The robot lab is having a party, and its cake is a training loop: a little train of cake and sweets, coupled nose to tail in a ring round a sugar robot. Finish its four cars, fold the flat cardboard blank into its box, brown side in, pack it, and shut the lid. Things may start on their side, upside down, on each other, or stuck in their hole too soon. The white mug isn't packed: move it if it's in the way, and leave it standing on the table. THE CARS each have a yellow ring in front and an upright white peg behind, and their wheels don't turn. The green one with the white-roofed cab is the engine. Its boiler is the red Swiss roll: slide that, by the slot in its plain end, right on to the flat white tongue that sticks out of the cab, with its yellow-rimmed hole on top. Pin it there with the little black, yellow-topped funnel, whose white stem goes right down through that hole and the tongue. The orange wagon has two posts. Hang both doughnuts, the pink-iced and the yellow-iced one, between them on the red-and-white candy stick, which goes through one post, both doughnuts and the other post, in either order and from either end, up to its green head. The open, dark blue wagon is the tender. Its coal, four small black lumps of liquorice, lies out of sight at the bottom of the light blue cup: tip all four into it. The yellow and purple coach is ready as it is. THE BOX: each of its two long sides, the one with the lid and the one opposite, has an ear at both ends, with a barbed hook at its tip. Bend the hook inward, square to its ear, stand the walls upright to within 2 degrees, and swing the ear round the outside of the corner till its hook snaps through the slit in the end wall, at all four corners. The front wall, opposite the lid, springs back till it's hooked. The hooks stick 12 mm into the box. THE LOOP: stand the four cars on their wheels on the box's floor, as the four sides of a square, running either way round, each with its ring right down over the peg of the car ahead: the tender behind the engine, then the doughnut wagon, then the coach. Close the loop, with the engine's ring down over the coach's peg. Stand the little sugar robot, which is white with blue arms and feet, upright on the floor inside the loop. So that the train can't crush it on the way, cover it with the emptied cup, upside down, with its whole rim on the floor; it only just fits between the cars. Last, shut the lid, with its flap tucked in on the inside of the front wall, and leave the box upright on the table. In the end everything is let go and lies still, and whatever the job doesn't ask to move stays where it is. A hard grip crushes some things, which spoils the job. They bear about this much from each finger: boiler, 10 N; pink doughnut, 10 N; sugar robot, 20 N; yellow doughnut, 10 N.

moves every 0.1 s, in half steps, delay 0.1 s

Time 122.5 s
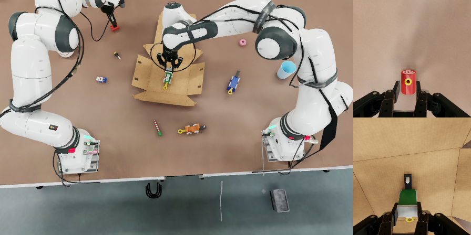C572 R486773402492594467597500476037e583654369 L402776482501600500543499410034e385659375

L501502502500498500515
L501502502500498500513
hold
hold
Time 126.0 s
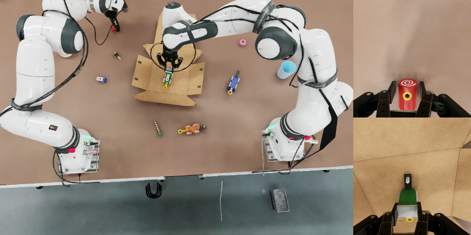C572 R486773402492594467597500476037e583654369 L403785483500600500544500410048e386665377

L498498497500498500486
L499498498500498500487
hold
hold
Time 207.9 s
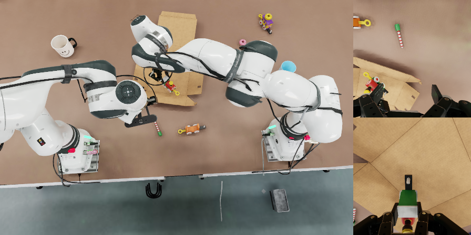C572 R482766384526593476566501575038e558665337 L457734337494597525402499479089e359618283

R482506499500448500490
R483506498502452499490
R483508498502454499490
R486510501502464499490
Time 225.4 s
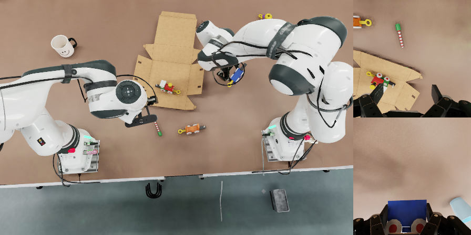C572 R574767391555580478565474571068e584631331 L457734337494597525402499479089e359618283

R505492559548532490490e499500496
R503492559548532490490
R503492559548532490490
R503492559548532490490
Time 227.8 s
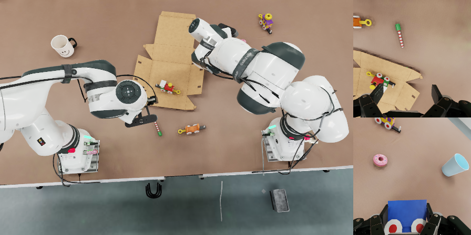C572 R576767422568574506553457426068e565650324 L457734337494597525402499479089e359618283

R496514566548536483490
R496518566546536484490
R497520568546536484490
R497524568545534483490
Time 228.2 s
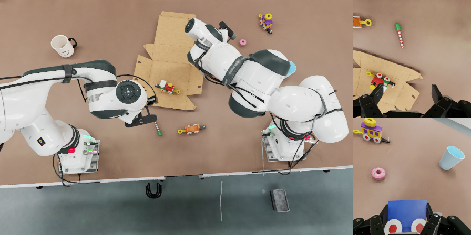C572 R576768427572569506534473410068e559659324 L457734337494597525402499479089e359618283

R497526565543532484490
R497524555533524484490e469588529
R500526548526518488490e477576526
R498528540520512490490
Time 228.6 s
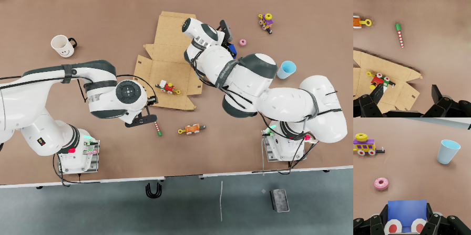C572 R576770432576565506518488402068e556667327 L457734337494597525402499479089e359618283

R497530532518512491490
R498532530517510492490
R498534530517510492490
R499534531515510491490
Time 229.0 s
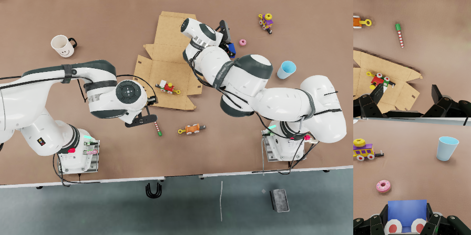C572 R576772434577563506512495401068e555672329 L457734337494597525402499479089e359618283

R501530527511506491490
R500526526508504491490
R500522523507502492490
R499520518505500494490
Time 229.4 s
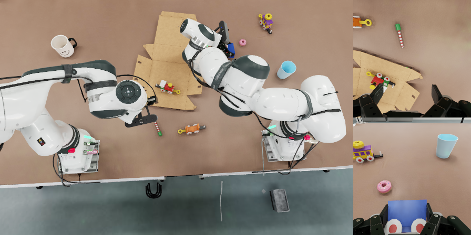C572 R576773436578562505508498400068e554675330 L457734337494597525402499479089e359618283

R499518518504500495490
R501518517504500495490
R502518516504500495490
R504514512504500495490
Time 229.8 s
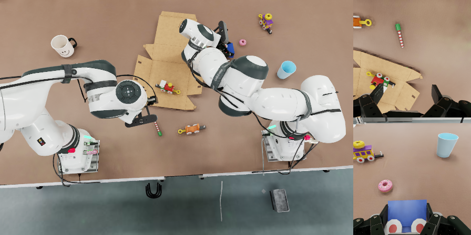C572 R575774436578562506508499400068e554676331 L457734337494597525402499479089e359618283

R505510509
R502502503
hold
R498494497
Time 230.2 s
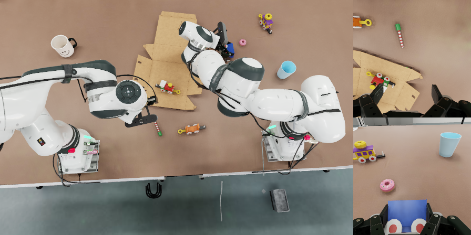C572 R576777438580559507508500400068e553680332 L457734337494597525402499479089e359618283

R499492496
R499494496
R499494496
R501496494
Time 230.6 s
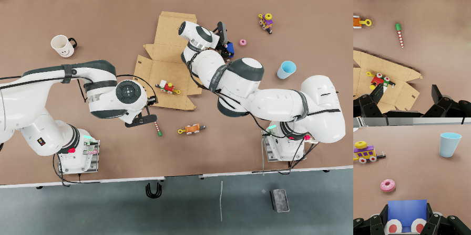C572 R576776439580559507508501400068e553680332 L457734337494597525402499479089e359618283

R501496494
R499498493
R499498493
R501498494
R501500494
R504500495
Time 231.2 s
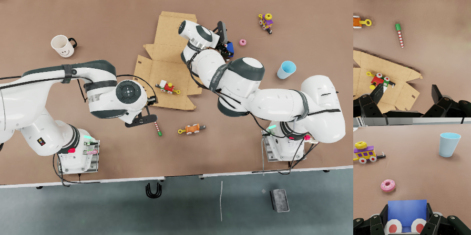C572 R575776439580560507508501400068e553680332 L457734337494597525402499479089e359618283

R504502495
R502502496
hold
hold
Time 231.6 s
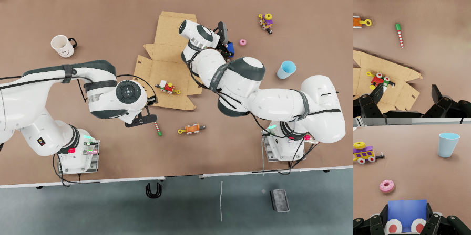C572 R576776438580560506507500400068e553679332 L457734337494597525402499479089e359618283

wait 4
R501506504
R502512503
R502516503503498500490
R502520506
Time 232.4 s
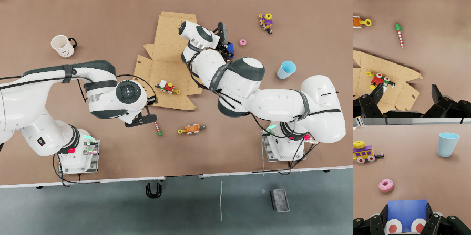C572 R575776437580560506508500400068e553679331 L457734337494597525402499479089e359618283

R503522508504500499490
R503520508
R502516509
R501514512
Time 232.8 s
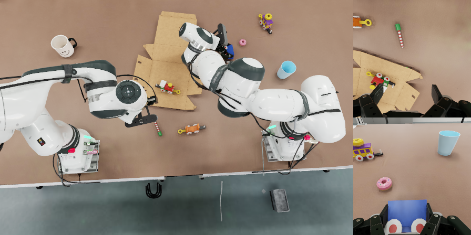C572 R576778437580560506508500400068e553680331 L457734337494597525402499479089e359618283

R503512513
R503510513
R504510515
R504510515
R503510513
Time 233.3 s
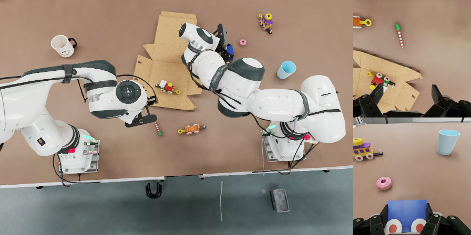C572 R575779436580560506508500400068e553680331 L457734337494597525402499479089e359618283

R503508510
R502506509
R498504507
R498504507
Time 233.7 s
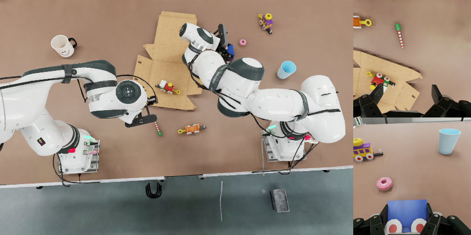C572 R576779437580560507507501400068e553680332 L457734337494597525402499479089e359618283

R498504507
R498504504
R498504501
R497504500
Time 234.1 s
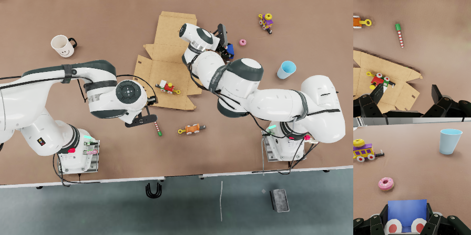C572 R576779438580559508508502400068e552681332 L457734337494597525402499479089e359618283

R498504497
R499504496
R499504496
R499502496
R499502496
R499502496
R499502496498500501518
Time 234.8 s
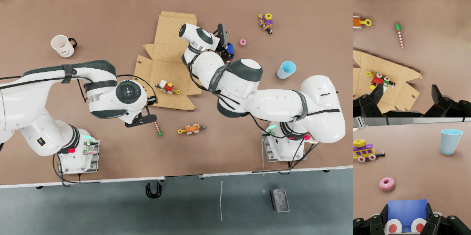C572 R576779439580559508508502400068e552682332 L457734337494597525402499479089e359618283

R499502496498500501518
R499502496498500501518
R500500497499500498513
R502490503
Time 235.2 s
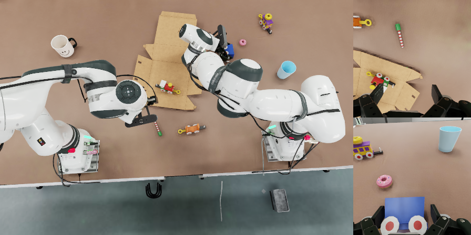C572 R576781437580560507507502400086e552682332 L457734337494597525402499479089e359618283

R502486506
R502486506
R504486505
R504486502
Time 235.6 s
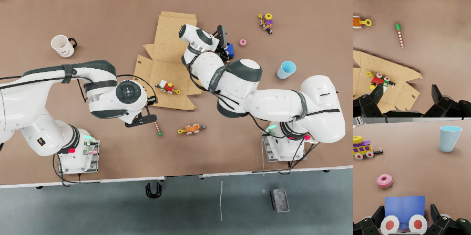C572 R575781438580560507508502400086e552682332 L457734337494597525402499479089e359618283

R503488500
R502492499
R480476498
R458462495
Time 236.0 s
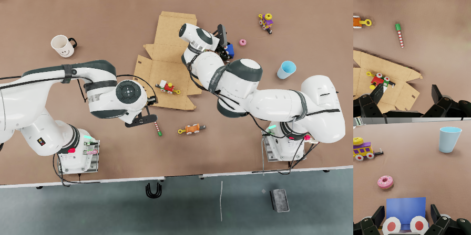C572 R576780438580560507507502400086e552682332 L457734337494597525402499479089e359618283

R437450493
R425442492
R445456492
R468472492
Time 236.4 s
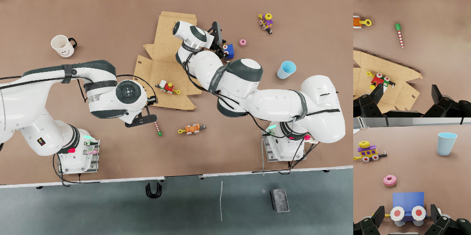C572 R567774438581559507508501400086e552682332 L457734337494597525402499479089e359618283

R489488493
R499494493
R502496493
R502498493
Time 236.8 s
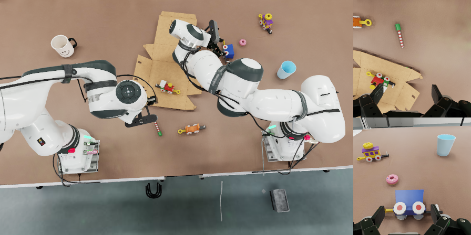C572 R565772438581559508509501400086e552682332 L457734337494597525402499479089e359618283

R501498492
R501500492
R501502492
R501502492
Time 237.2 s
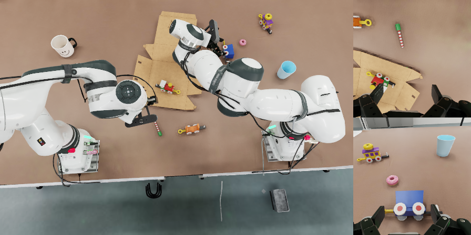C572 R565771438581559508508502400086e553681332 L457734337494597525402499479089e359618283

R500502497
hold
hold
hold
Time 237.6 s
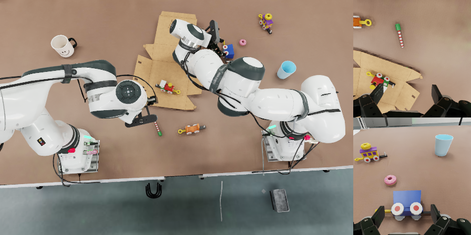C572 R565771437580559507507501400086e553680332 L457734337494597525402499479089e359618283

R500502503
R500502503
R500502503
R500502503
R500502503
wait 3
R504484502500498513500
R510466503498498524500
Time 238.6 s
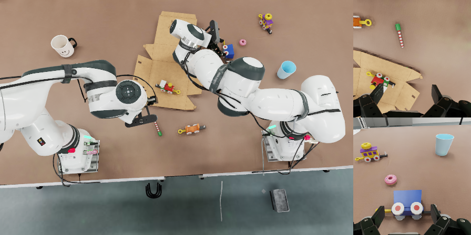C572 R565772437580559507508502400086e553680332 L457734337494597525402499479089e359618283

R514458499495500536500
R517456489491502547500
R517468482489502557500
R515478481488502563500
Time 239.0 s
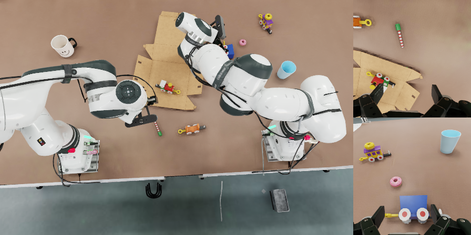C572 R567767440574567510509505401086e554672330 L457734337494597525402499479089e359618283

R514484479486500564500
R512488480487500565500
R508488481489500564500
R506488485490500566500
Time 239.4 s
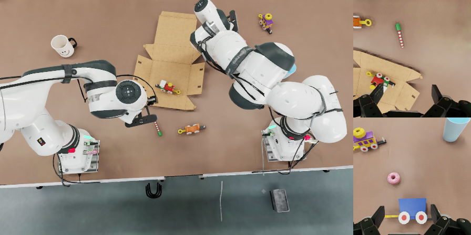C572 R571765440550586507508504400086e563654330 L457734337494597525402499479089e359618283

R503486488490500566500
R502486493490500566500
R502484499491500567500
R500482503493500569500e623408554
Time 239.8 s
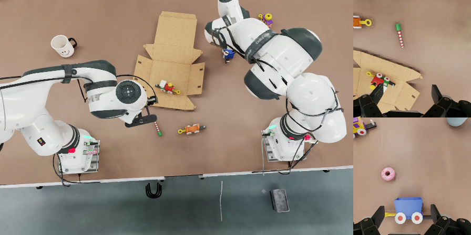C572 R575765438526597504508502400086e574641333 L457734337494597525402499479089e359618283

R496482505493500569500
R493480508494500571500
R493476513496500569500
R496474518498500570500
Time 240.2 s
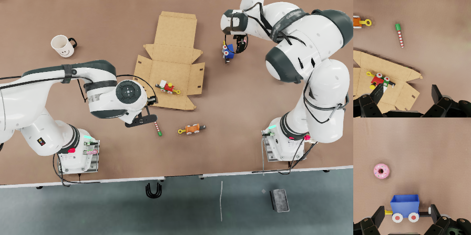C572 R578766436501600500508500400086e586632339 L457734337494597525402499479089e359618283

R497474522499502567500
R500476523500502566500
R497478522500500566500
R497480525500500566500
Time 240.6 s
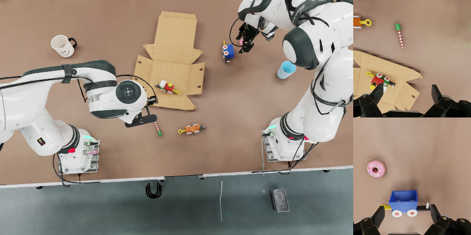C572 R581766435469595496508498400086e599627347 L457734337494597525402499479089e359618283

R499482528500502566500
R501484534502502564500
R508494539502502562500
R513506546504502560500
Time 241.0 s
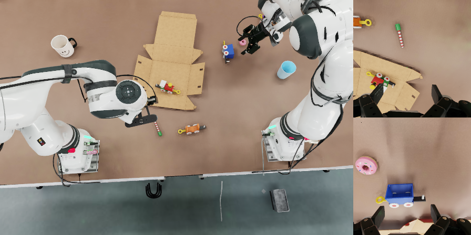C572 R582765433441580492508496400086e605628355 L457734337494597525402499479089e359618283

R509518551505502549500
R507524558508502537500
R503524559508502527500e495558575
R496520556509502521500
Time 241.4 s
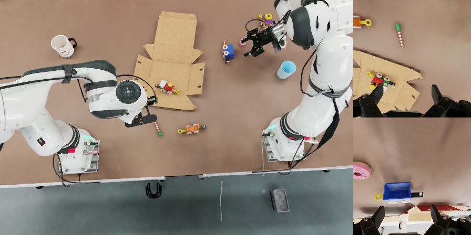C572 R585768432425565491508496400086e607633364 L457734337494597525402499479089e359618283

R494514558509502521500
R499510557510502523500
R503508556510502523500
R503504556511504517500
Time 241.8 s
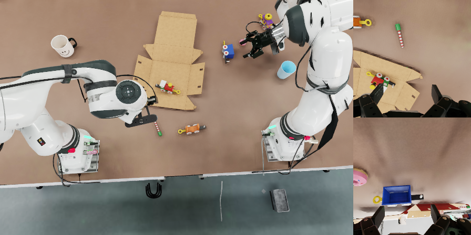C572 R584771432420560490509495401086e607637370 L457734337494597525402499479089e359618283

R503500556511504514500
R499496554511504511500
R496492554511504511500
R498492552513504510500
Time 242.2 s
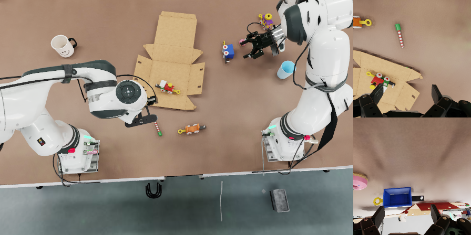C572 R585772433419558489509495401086e607639372 L457734337494597525402499479089e359618283

R502496544511502507500
R503500530505502504500
R502502516
R499502506
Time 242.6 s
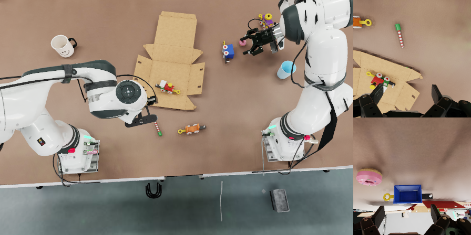C572 R585771439417555494508500400086e607641375 L457734337494597525402499479089e359618283

hold
R498496497
R498496497
R499496496
R499496496
R499496496
R499496496
R499496496
R499496496
R479508496
R462518494
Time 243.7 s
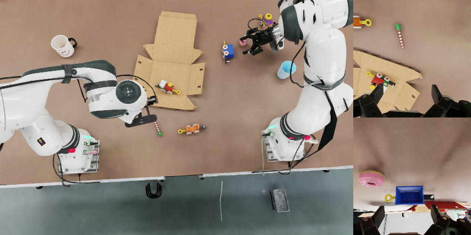C572 R585772440416554494508500400086e607643375 L457734337494597525402499479089e359618283

R452528494
R461530492
R471534495
R479534499502502496500
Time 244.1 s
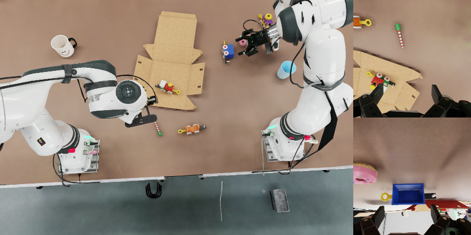C572 R578773439415553493508500400086e605643375 L457734337494597525402499479089e359618283

R484534502
R487534500
R490532500
R490530500
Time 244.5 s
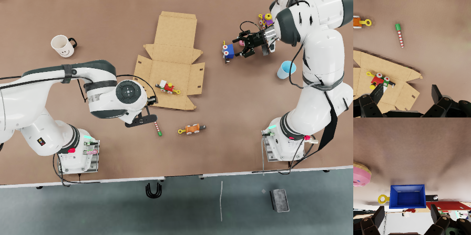C572 R574775438415553494507500400086e604644375 L457734337494597525402499479089e359618283

R491530502
R490530503
R494528502
R497526502
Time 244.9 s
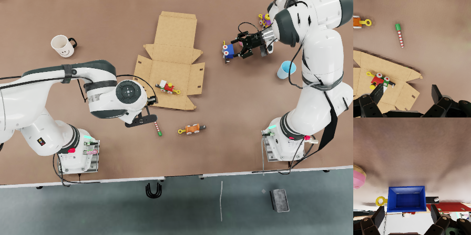C572 R572776438415553494507500400086e603644375 L457734337494597525402499479089e359618283

R501524504
R502522506
R504520505
R501518504
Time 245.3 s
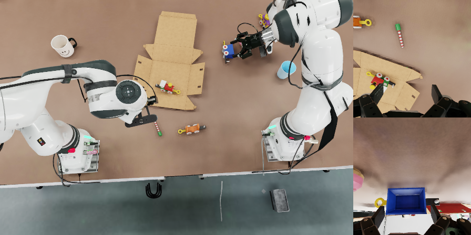C572 R572778438416553495507500400086e602645375 L457734337494597525402499479089e359618283

R501512504
R499508506
R499502506
R500500503
